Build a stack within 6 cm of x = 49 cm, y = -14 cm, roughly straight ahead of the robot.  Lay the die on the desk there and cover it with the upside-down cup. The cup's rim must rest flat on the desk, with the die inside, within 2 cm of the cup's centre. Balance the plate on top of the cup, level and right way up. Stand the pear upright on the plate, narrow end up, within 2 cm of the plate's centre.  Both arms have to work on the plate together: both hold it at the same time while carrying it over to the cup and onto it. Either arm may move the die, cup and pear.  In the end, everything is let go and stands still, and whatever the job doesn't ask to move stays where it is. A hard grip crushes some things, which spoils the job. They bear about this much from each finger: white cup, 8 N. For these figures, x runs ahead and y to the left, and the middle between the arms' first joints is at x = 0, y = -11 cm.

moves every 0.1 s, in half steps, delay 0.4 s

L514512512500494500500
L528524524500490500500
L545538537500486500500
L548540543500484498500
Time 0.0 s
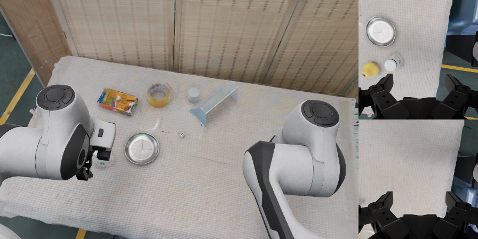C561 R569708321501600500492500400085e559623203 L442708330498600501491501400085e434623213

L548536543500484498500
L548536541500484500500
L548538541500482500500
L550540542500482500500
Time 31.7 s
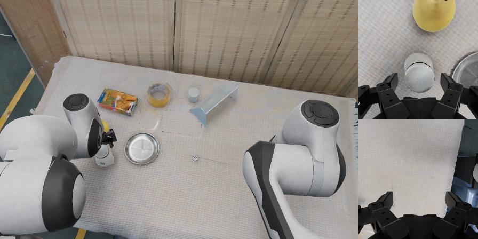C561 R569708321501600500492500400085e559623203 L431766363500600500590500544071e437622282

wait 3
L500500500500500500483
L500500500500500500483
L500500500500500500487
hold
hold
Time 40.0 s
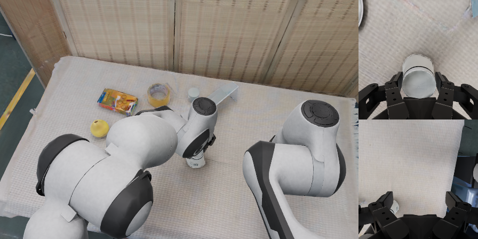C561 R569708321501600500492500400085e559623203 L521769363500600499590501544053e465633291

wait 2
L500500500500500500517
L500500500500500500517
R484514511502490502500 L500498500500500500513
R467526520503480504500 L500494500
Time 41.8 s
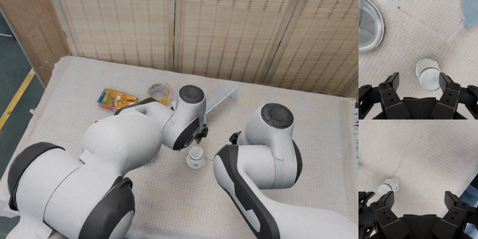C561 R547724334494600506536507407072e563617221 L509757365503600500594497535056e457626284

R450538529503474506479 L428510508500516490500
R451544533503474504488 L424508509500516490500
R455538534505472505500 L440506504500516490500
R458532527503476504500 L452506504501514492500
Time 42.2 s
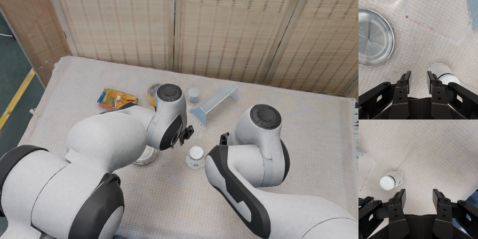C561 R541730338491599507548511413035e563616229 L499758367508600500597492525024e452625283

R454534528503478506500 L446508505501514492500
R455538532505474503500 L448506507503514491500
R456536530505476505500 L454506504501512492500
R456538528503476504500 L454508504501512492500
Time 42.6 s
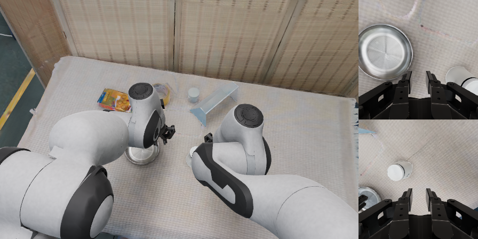C561 R531738344487599507564514424023e560615241 L484760369514599499598486514024e447624284

R452534530503474506500 L458508505501514492500
R454532530503478504500 L461508507501510494500
R454538530503476504500 L460508505501510494500
R454538530505472503500 L465508506501512492500
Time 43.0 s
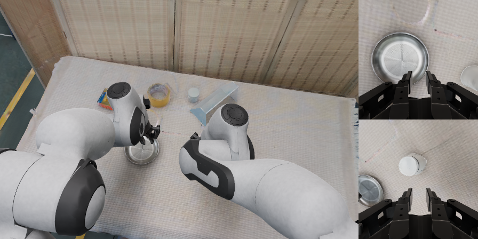C561 R522745349483598508576518438023e556617253 L473762371518598499598482504024e444624285

R456532528503478506500 L466508504499508492500
R456536528503478504500 L465510506499508494500
R454536530505474503500 L468510505501512494500
R464528524503482504500 L476508504501508496500
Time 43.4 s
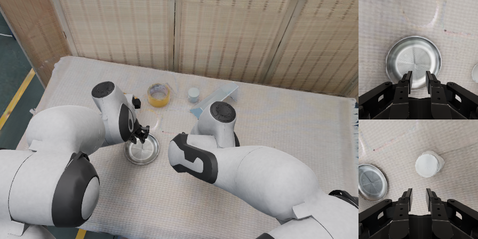C561 R513752355480598506586521454023e551620263 L464764372522597498597478496024e441625287

R466532524503482504500 L474512502499504496500
R464530524505476503500 L478512504499504496500
R450536529505476505500 L474518504
R456538528503478504500 L476518504
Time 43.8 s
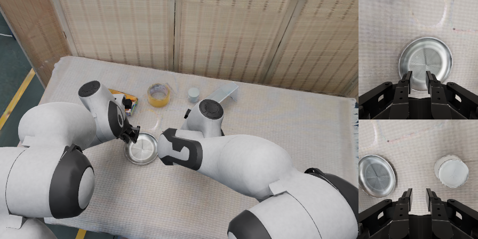C561 R504759360476597505592524468023e547624273 L456766374525597497596475490024e438626290

R479520518500488502500 L494510501
R482512515500496502500 L500508502
R479514510 L500510500
R478520512 L498510500
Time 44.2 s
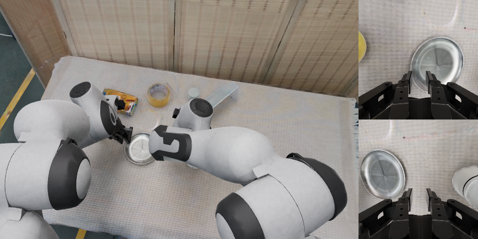C561 R496766365474596504595527485023e544629281 L451770374526596496596474489024e436628293

R484518513 L500504500
R488510510
R487508508
R487510506
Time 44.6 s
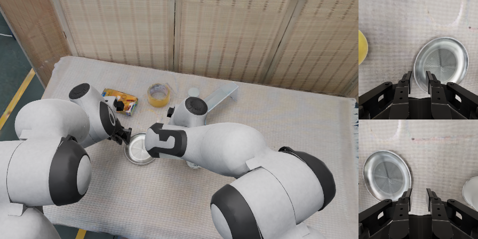C561 R492769367473596503595528487023e542632285 L451772374526596496596474488024e436629294

R489512508
R489512508
R491510508
R495506505
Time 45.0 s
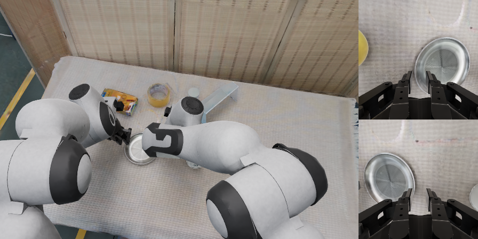C561 R490770369473596503595528487023e541635287 L451772375526596496596473488024e436629294

R498502502
hold
hold
R492512501 L498510502
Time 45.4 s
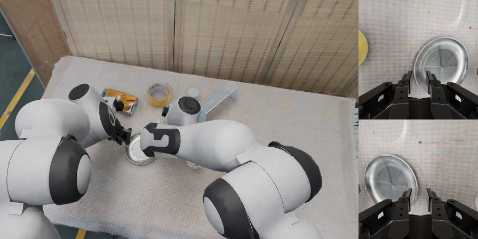C561 R488772370473596503595528487023e540636288 L451772375527596496596473488024e436629294

R486520502 L496522503
R485526505 L497530505
R487524504 L499530506
R490518504 L503520506
R490514502 L503514504
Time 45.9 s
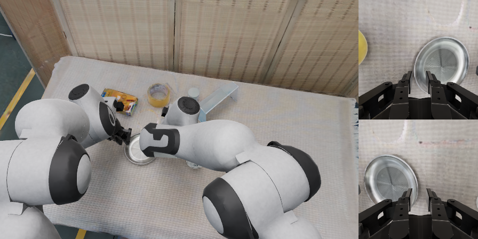C561 R487773370473596503595527487023e539637289 L451773374527596496596473488024e436630295

R494510501 L503512504
R496508501 L501510504
R496506503 L501510504
R496506503 L500508502
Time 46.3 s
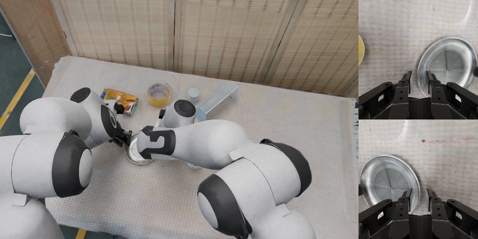C561 R485778371473596503595527487023e538640292 L451777375527596496596473488024e435632298

R496504501500498500476 L502506502502500500476
R498502500500498500476 L501504504502500500476
R498500500500498500480 L500502502500500500481
R498500500500500502489 L498502502500500500490
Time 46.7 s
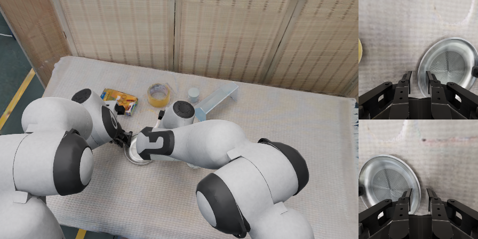C561 R485779371473596503595527487023e537641293 L451779375527596496596473488024e435633299

R500502498498500500491 L500502502500500502492
R500502498498500500491 L500502502500500502492
R500502498500500500491 L500502502500500502492
hold
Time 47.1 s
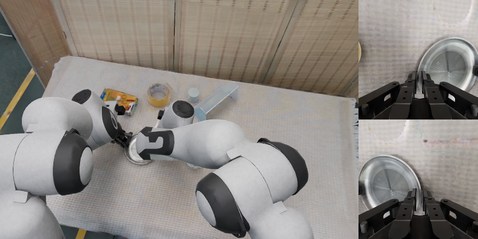C561 R484779371473596503596527488009e537641293 L451779375527596497595473488008e435633299

hold
hold
hold
R500488498 L500490502
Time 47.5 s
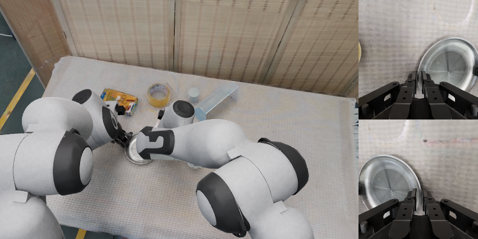C561 R485779371473596503595527488009e537641293 L451779375527596497596473488008e435633299

R500476498 L500478500
R500460498 L500460500
R500450498 L500452500
R500468498 L500470500
R499488496 L502490500
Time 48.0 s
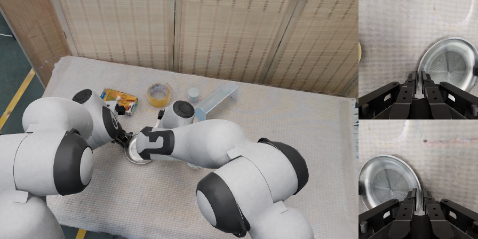C561 R484778371473596504595528488009e538640292 L451778375526596497596474488008e436632298

hold
hold
R498496502 L501496504
R498496500
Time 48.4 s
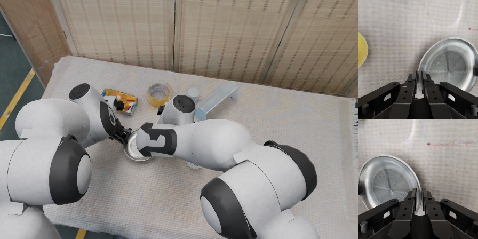C561 R484772371473596503595528488009e539637289 L451772375526596496596473488008e436629294

hold
hold
hold
R510482496 L512482498
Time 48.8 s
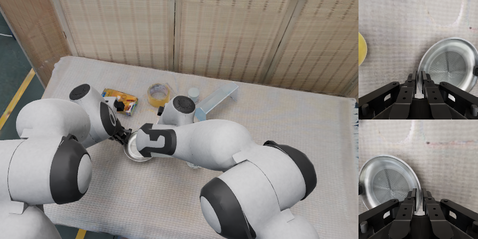C561 R484772371473596504595527488009e539637289 L451772375526596497596474488008e436629294

R521466494 L522466496
R543456489 L545456490
R556460486 L558462486
R560470486 L562472485
R560474486 L561474488
R560474486 L560476486
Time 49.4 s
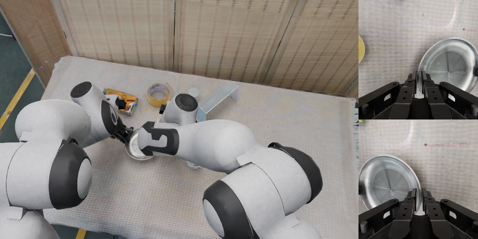C561 R489766370473596504595527488009e541634286 L455766375526596497596474488008e438627291

R556478486 L558480486
R558478486 L561480488
R559478488 L561482488
R549482488 L551486489
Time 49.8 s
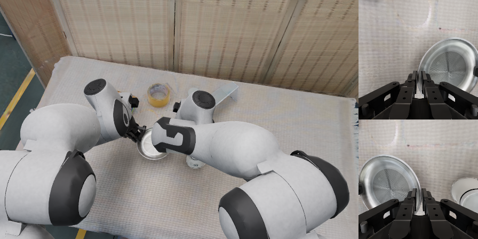C561 R502760368473596504595527488009e547628280 L468760372526596497596474488008e441624286

R551484487 L553486489
R553484489 L555486489
R541486491 L543488491
R541488491 L545490490
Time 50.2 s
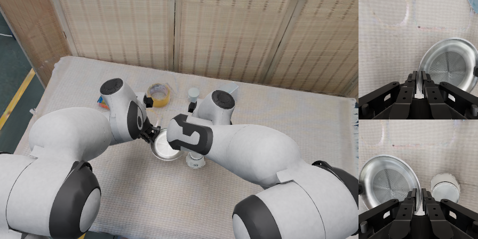C561 R515756365473596503596527488009e551624274 L481756369526596497596473488008e444623283

R541490491 L543494491
R557494488 L561496488
R557496490 L559500490
R526500496 L528504495
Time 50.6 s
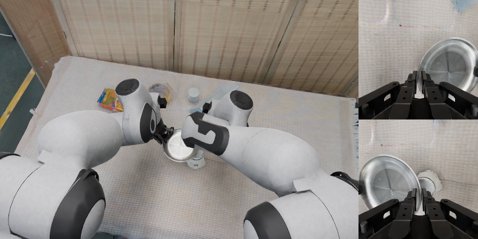C561 R523754363473596503596527488009e555622270 L490754368526596497596474488008e446623281

R516508497 L518512497
R520510499 L522514498
R524512498 L526518498
R512514500 L514520500
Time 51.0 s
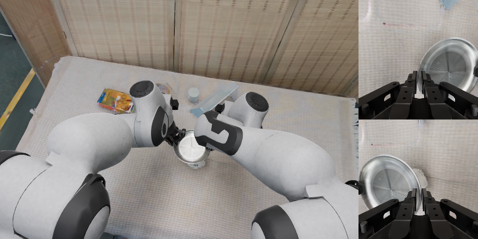C561 R534753361473596503595527488009e557621268 L500753365526596497596474488008e448623281

R500514502 L502518502
R498516502 L500518502
R502514502 L504516501
R500514502 L502516502
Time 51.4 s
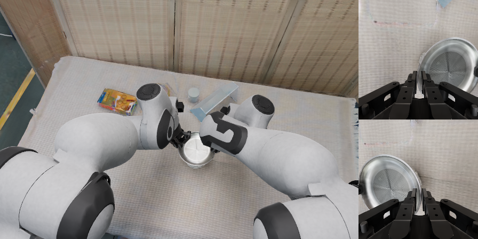C561 R538755360473596503595527488009e558621268 L504756365526596497596474488008e450624283

R500514502 L500516502
R498514502 L500516502
R499508504 L500510502
L500504502
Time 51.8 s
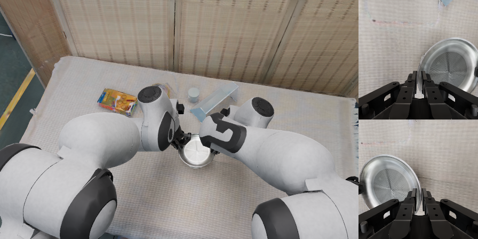C561 R538758360473596503595527488009e557622270 L504759365526597497596474488008e450625285

hold
hold
hold
hold
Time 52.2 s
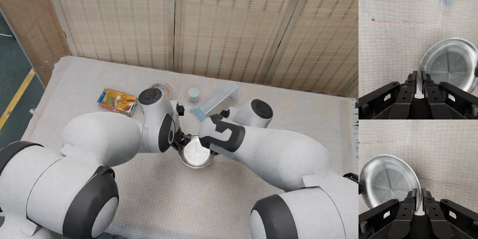C561 R538760360473596503595527488009e557622272 L504760365526597497596474488008e451626286

hold
hold
hold
R500500500500500500518 L502500500500500498519
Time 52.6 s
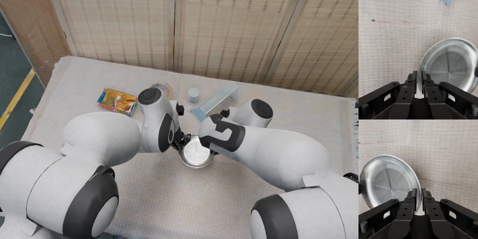C561 R538760360473596503595527488009e557622272 L504761365526596497596474488008e451626286

R500500500500500500518 L502500500500500500519
R500500500500500500518 L502500500500500500518
R504500501500500500509 L496500501500500500509
R506500501 L492500501
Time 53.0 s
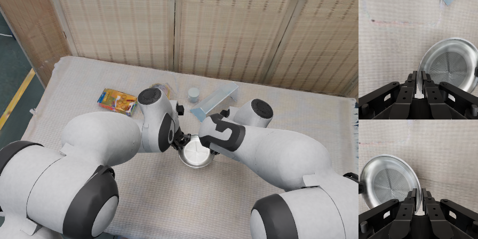C561 R538760361473596503595527488009e557622272 L504761365526596497596473488009e451626286

L496500499
hold
hold
hold
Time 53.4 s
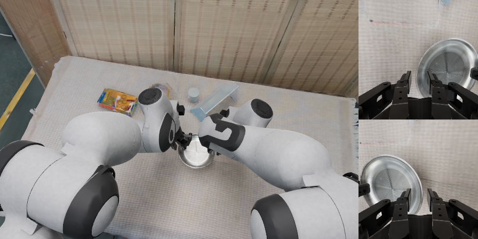C561 R537760361473596503595528488027e557622272 L504761365527596497596473488027e451626287

hold
hold
R504480499 L494478501
R508460497 L492456501
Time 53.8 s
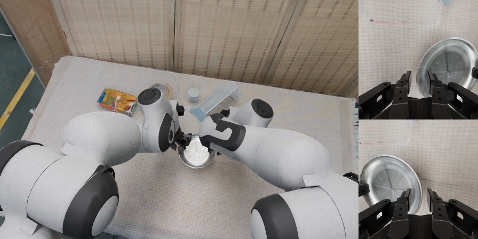C561 R538760361472596503595528488026e558622270 L505761365527596497595473488027e450625285

R527434481499502494500 L458440513499500504500
R545424466498502486500 L429446522499500508500
R550440461497500484540 L414476529500500510540
R541458469498500488540 L427496525501500508540
R536472474498500490540 L439508521501500508540
R525482481499500492540 L458506515501502506540
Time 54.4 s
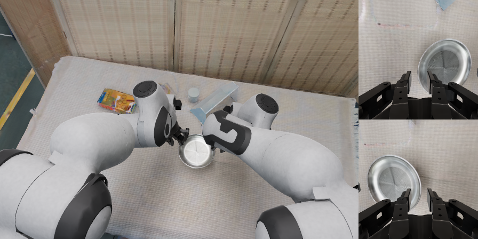C561 R543749358477597503596524488026e559619263 L497750367525597497596475488027e448623281

R523476480499500494538 L452504518499502506536
R527476479499500492529 L446504519499500506527
R538472475498502490520 L427504527502500510517
R525478481499502494512 L452502518501500506508
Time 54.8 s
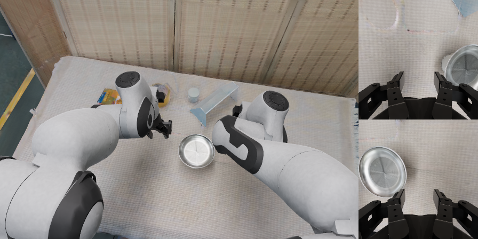C561 R550742353484599502598516488056e560616252 L483750372520598498597480488059e445622280

R521482482499500494500 L460502517501500506500
R527482481501500492500 L451504521501500506500
R532474476500500490500 L429506524499500508500
R530470475501500492500 L429506524499502508500
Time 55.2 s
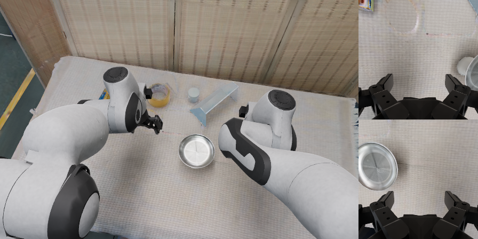C561 R556737349488599501598512487085e561615246 L471750376516599498598484488085e443622281

R529476477499500492500 L439504525502502510500
R526482483499500494500 L449504521501500508500
R526482483499500494500 L443504520501500508500
R525480481499502492500 L439504523499500508500
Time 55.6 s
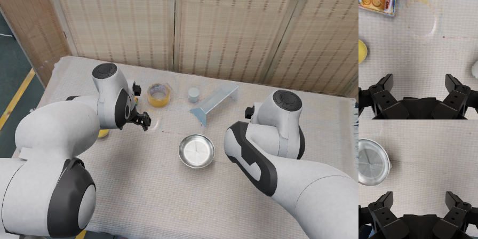C561 R561733345494600501599506488085e561615240 L460751379511599498599488488085e441623283

R520484484499502494500 L452504518499500506500
R516484485 L454504518499500506500
R518486487 L451504521501502506500
R522484484 L439506523501500508500
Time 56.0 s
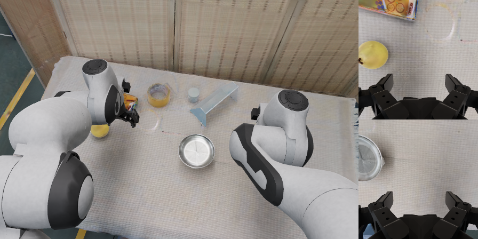C561 R566729342498600500599502488085e561615235 L448751383506600499599494488085e439624285

R518486487 L443508522501500506500
R507494493 L474506513
R504500497 L480508512501502504500
L475512510
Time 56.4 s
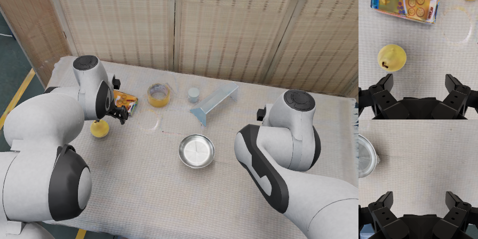C561 R570726340499600500599501487085e561615231 L437752387502600500599498488085e438625287

L471514511
L479514510
L491512508
L493514507
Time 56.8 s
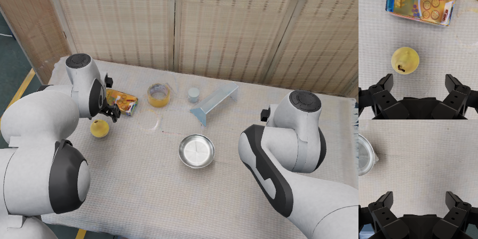C561 R571725339499600499599501487085e561615229 L431753389500600500599500487085e436626290

L491514508
L493514505
L495514505
L499514504
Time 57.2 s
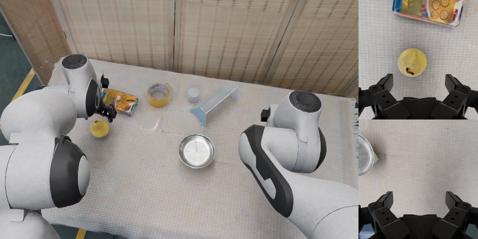C561 R571725339499600499599501487085e561615229 L428755390500600500599500487085e436628292

L499510504
L499504504
hold
hold
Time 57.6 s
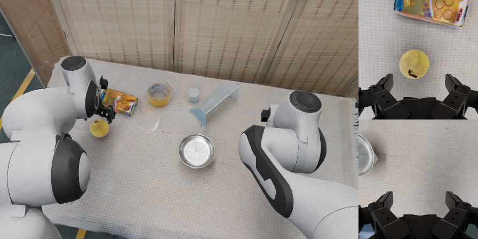C561 R571725339499600500599501487085e561615229 L427758390500600500599500487085e435629293

hold
hold
hold
hold
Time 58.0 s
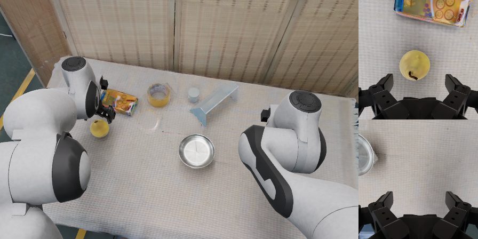C561 R571725339499600500599501487085e561615229 L427758391500600500599500487085e435629294

L494516503
L489532508
L488556510
L490564510
L497542505
L498526502
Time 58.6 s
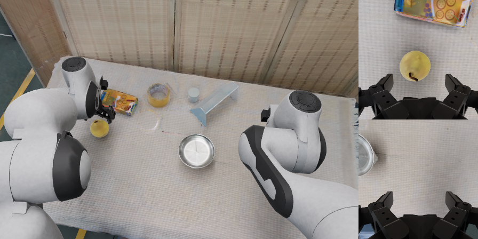C561 R571725339499600500599501487085e561615229 L426761391500600500599500487085e435631296

L500520502
L500526500
L500526502
L500508502500500500460
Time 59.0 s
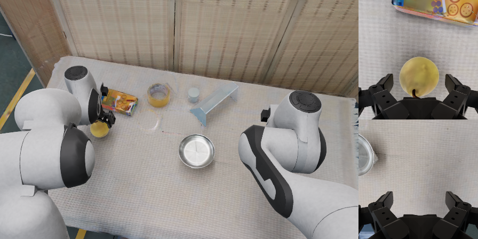C561 R571725339499600500599501487085e561615229 L424771392499600500599501487085e435636302

L500498502500500500460
L500498500500500500460
L502498498500500500460
L502498498500500500460
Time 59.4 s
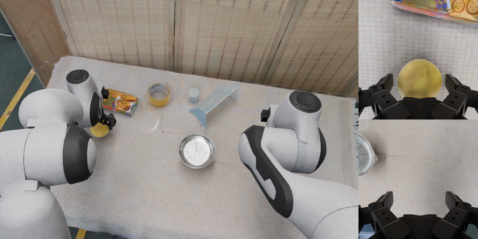C561 R571725339499600500599501487085e561615229 L424776393499600500599501487081e435637304

L502498498500500500460
L502498498500500500460
hold
hold
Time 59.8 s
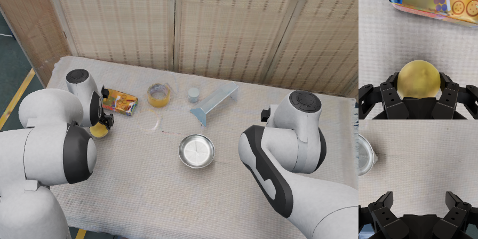C561 R571725339499600500599501487085e561615229 L424775393499600500599501487063e435637304

hold
hold
L498488500
L498476500
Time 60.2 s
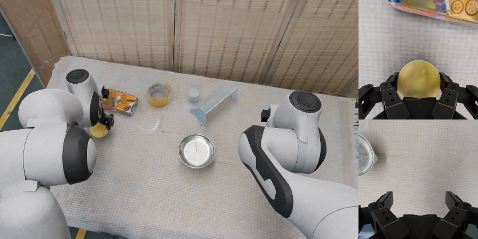C561 R571725339499600500599501487085e561615229 L425775392499600500599501487063e435637304

L500462498
L500456498
L500474498
L500494498
L500508500
L500504502
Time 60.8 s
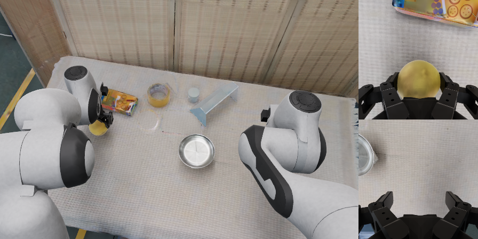C561 R571725339499600500599501487085e561615229 L425769393500600500599500487063e435635301

hold
hold
hold
hold
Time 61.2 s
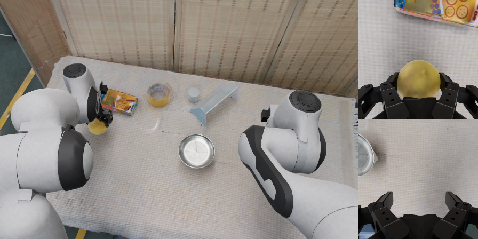C561 R571725339499600500599501487085e561615229 L425768392500600500599500487063e435633300

L512484498
L525468494
L548460484
L559468478
